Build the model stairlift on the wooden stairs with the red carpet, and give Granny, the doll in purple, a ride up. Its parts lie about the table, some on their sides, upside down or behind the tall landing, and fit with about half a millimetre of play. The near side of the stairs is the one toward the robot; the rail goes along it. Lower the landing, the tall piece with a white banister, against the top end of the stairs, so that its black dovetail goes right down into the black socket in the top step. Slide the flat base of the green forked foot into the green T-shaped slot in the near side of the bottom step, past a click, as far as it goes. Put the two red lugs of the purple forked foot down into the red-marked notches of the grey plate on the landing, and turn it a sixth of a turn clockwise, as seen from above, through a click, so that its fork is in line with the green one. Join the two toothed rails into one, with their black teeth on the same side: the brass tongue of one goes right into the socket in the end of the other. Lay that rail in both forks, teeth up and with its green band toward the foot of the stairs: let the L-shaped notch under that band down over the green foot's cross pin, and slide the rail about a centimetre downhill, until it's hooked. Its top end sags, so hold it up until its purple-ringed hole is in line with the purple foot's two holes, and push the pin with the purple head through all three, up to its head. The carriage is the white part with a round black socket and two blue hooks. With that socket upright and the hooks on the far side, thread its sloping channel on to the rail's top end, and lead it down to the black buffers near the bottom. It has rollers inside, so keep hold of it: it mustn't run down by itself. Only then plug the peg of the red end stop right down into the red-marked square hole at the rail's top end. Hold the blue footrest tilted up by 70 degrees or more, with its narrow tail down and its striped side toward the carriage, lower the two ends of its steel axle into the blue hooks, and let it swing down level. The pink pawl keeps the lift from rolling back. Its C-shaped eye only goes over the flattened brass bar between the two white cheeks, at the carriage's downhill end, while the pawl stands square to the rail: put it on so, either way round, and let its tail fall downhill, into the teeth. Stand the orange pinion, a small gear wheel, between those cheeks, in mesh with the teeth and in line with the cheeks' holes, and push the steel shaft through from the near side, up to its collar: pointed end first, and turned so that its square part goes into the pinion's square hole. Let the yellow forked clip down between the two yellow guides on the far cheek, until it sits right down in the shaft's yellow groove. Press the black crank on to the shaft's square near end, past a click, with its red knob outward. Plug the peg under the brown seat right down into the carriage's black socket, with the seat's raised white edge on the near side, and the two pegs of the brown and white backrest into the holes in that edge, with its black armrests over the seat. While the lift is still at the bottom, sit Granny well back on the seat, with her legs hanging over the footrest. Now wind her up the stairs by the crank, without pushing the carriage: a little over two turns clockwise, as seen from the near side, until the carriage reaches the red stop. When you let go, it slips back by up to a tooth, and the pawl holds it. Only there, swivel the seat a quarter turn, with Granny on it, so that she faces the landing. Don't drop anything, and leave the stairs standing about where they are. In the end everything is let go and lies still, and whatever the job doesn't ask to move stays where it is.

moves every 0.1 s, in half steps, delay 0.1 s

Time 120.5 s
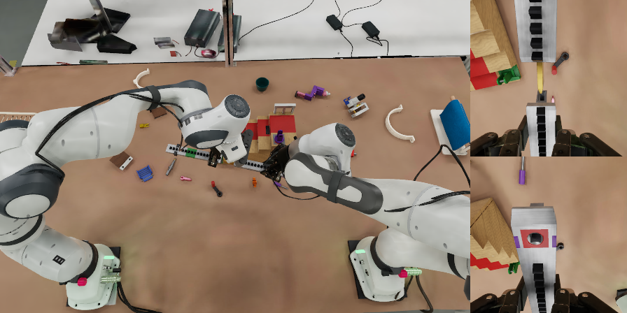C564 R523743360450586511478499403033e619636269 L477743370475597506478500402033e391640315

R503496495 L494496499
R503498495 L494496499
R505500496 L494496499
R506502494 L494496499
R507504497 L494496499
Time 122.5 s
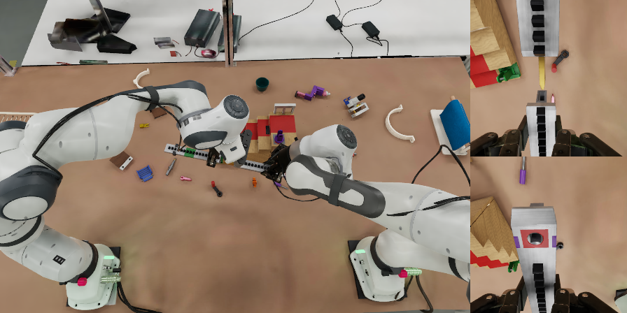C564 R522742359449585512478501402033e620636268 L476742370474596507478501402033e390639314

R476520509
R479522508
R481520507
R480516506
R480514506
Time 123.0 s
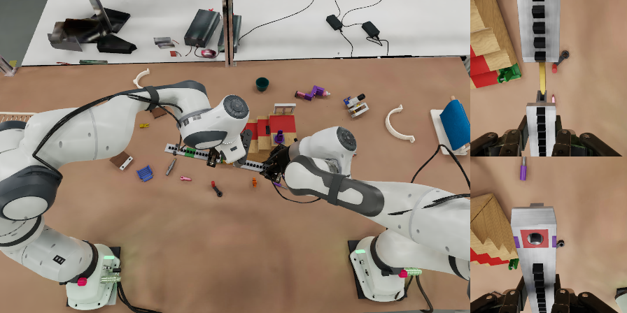C564 R522743359448585513478502402033e620636269 L476742370475597507478501402033e390639314

R480514506
R481512505
R485510505
R490506505
R495502504
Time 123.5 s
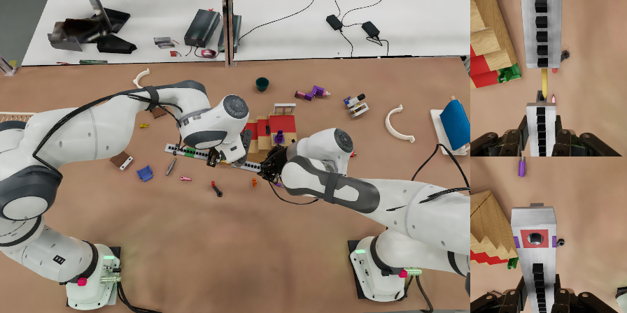C564 R519745360448584513478501402033e619635272 L476742371475596507478501402033e390639314

R498498503
R501496503 L504500498
R501494503 L507498497
R501494503 L507498497
R501494503 L507498497
R502494501 L507498497
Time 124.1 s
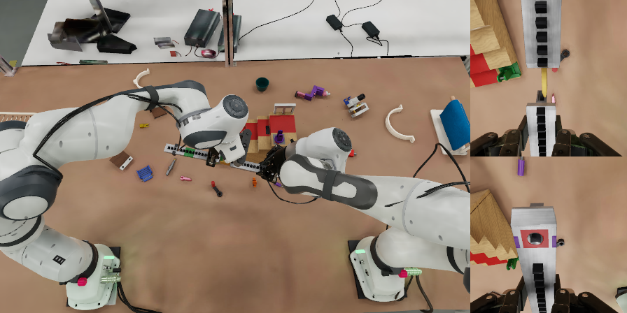C564 R519745360447584513478501402033e618635274 L476743371474596507479501402033e390639314

R500494500 L507498497
R502498497 L501500498
R505502496
R505502496 L495502501
R505502496 L495502501
R505502496 L495502501
R505502496 L495500501
R505502496 L495500501
R505502496 L495502501
R505502496 L495500501
R505502496 L496500502
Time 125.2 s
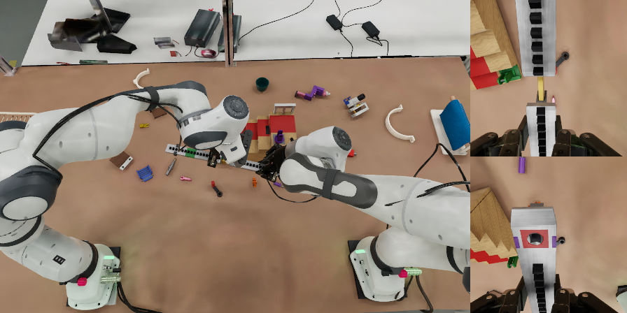C564 R519744361447584513478501402033e618635274 L477742370475597507478501402033e390639314

R505500496
R505500496
R504500498
R504500498
hold
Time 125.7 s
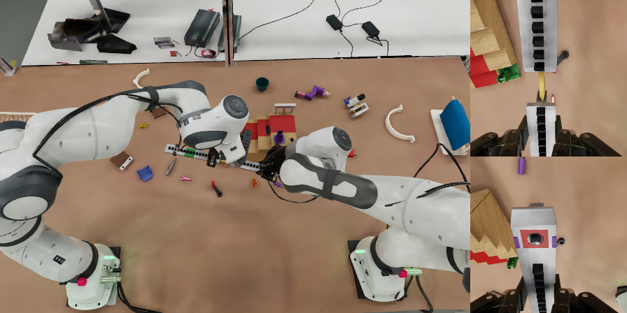C564 R519745360447584512478501402033e618635274 L476742370475597506478501402033e390639314

hold
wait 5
R500498500501500498490
R500496500
hold
R497498501
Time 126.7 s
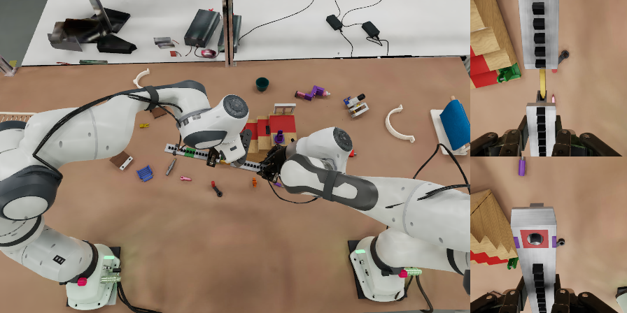C564 R519744360447584513478501402033e618635273 L476742371475597506478501402033e390639314

R497498501
R495498501
R493498503
R492498502
R489500503
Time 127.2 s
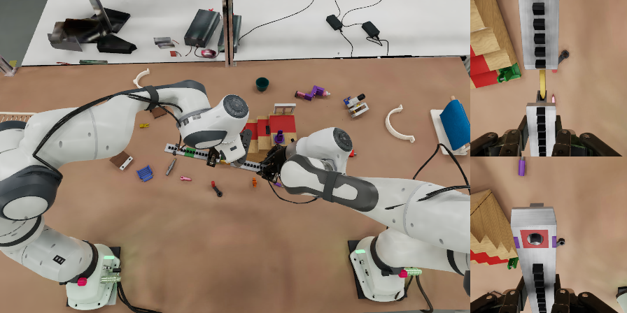C564 R519744360448584513478501402033e618635272 L476742370475597506478501402033e390639314

R488500504
R487500506
R487498506
R487498506
R487498506
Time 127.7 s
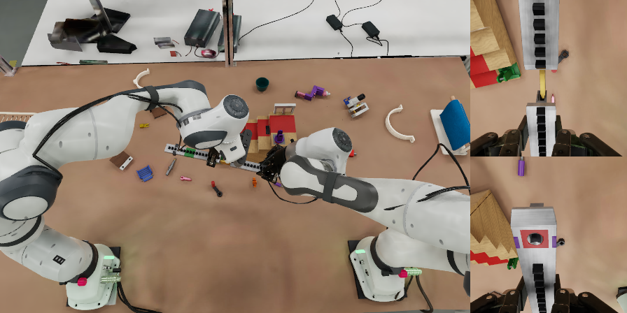C564 R519744360448584513478501403033e618635272 L476742370474596506478501402033e390639314

R487498506
R487498506
R487500506
R488500504
R488500504
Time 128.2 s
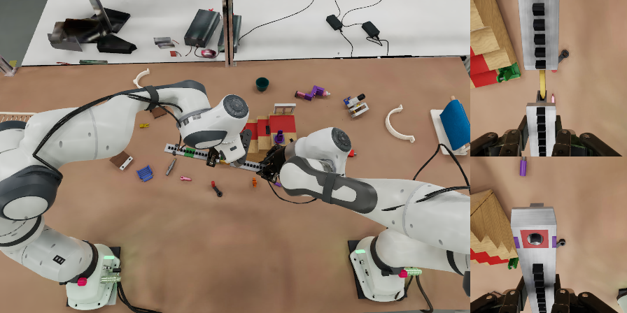C564 R519744360449585514478503402033e618635272 L476742370474596506478501402033e390639314

R489500503 L503502499
R495506501 L502502501
R497508501
R500508500
R503506499
